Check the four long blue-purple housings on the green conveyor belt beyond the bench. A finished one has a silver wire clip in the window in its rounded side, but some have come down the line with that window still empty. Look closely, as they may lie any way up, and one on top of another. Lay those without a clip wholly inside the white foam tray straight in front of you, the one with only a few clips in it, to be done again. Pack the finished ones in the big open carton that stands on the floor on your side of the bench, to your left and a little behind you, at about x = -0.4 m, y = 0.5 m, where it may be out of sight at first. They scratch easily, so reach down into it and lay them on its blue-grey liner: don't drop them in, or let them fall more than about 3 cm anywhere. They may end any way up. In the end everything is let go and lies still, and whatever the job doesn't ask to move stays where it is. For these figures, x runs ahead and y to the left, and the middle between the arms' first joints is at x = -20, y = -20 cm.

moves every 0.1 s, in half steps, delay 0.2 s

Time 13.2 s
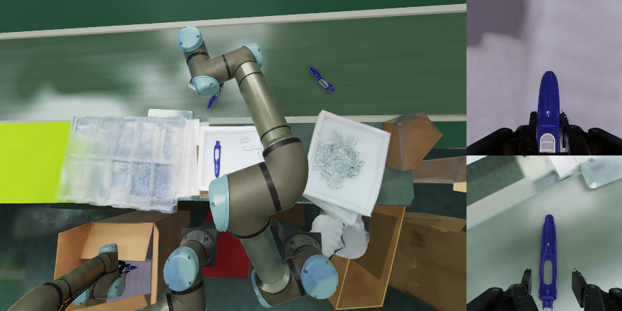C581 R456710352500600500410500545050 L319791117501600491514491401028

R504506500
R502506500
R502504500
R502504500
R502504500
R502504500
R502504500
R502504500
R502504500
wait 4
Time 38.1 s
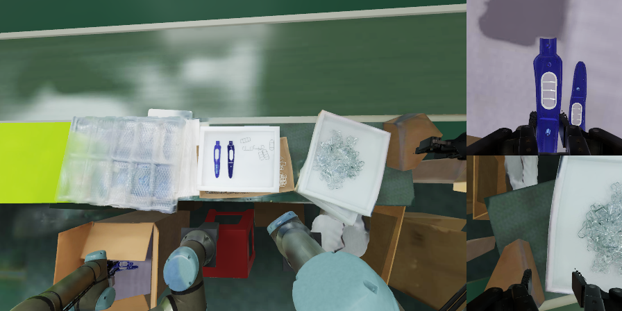C581 R635664271500600500404500526050 L314773130493599510514511402028

L497560506
L498540504
L498536504
L498520502
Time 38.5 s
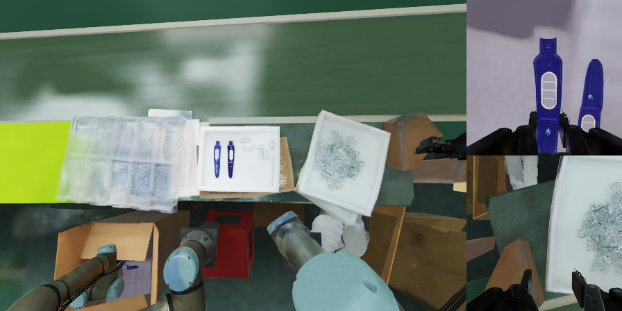C581 R635664271500600500404500526050 L313787131493599510514511402028

L500510502
hold
hold
hold
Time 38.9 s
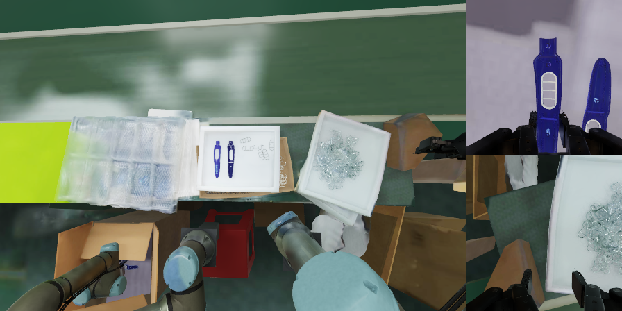C581 R635664271500600500404500526050 L313790132493599510514511402028

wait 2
L500502500500500500521
L500502500500500500521
L500484498500500500521
L500466496500500500516
L505418490
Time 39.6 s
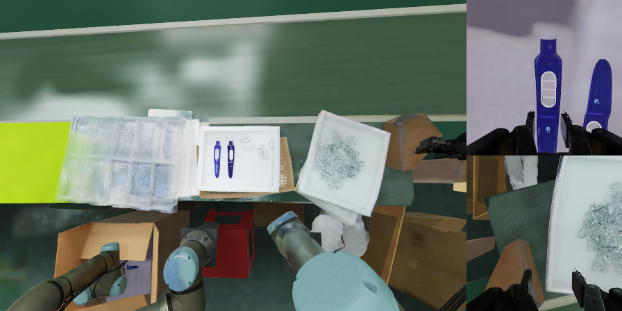C581 R635664271500600500404500526050 L313791132493599510514510402041

L507386487
L508352483
L507348485
L510340483
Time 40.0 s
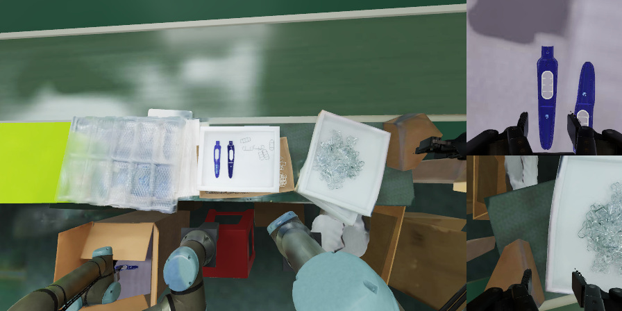C581 R635664271500600500404500526050 L314776130493599510514510402050

L510340483
L510340483
L510342483
L510342483
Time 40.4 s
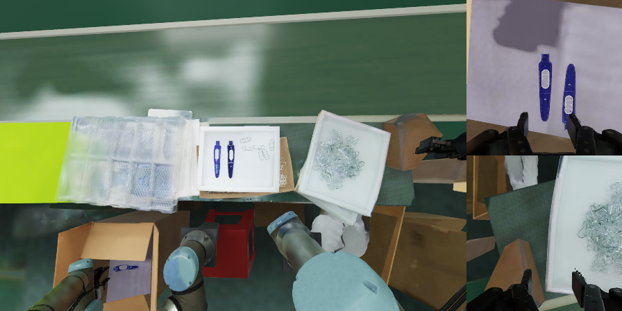C581 R635664271500600500404500526050 L316752128493599509514510402050

L508340483
L510342483
L510342483
L507364485
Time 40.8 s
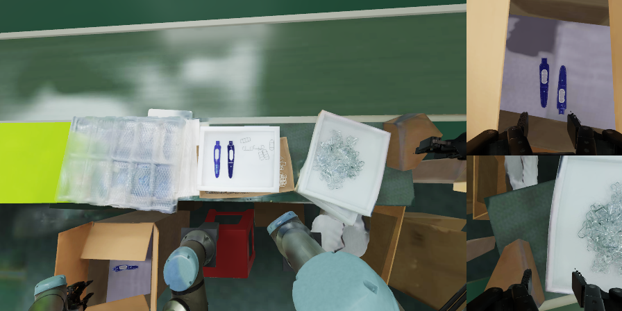C581 R635664271500600500404500526050 L318721125494599510514510402050

L505384488
L503430492
L503458494
L500486498
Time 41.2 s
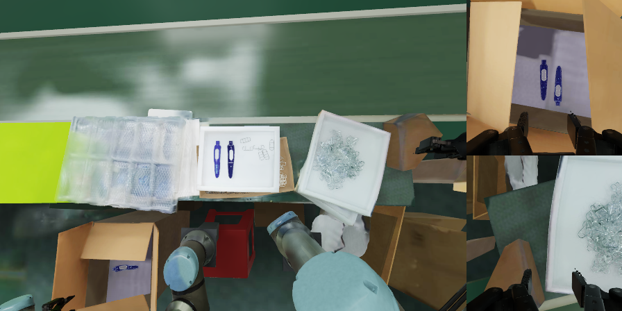C581 R635664271500600500404500526050 L320700123494599510514510402050

L500492498
L498496500
hold
hold
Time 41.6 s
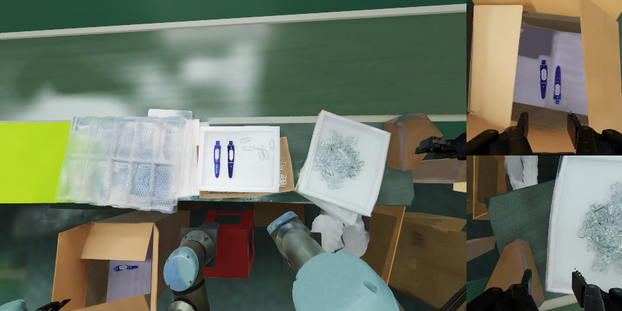C581 R635664271500600500404500526050 L320695122493599510514510402050

hold
hold
hold
hold
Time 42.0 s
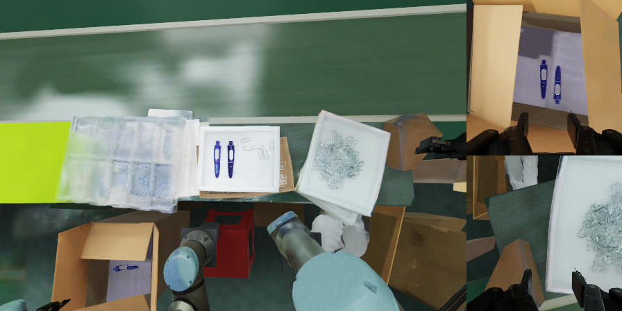C581 R635664271500600500404500526050 L320695122493599510514510402050

hold
hold
hold
hold
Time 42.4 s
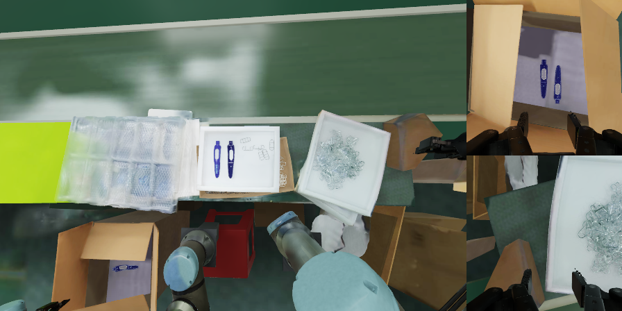C581 R635664271500600500404500526050 L320694122493599510514510402050

hold
hold
hold
hold
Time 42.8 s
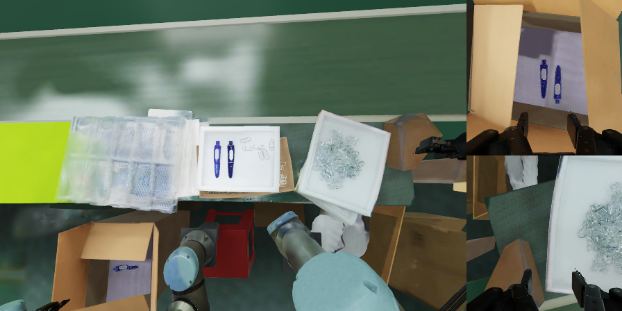C581 R635664271500600500404500526050 L320694122493599510514510402050

done
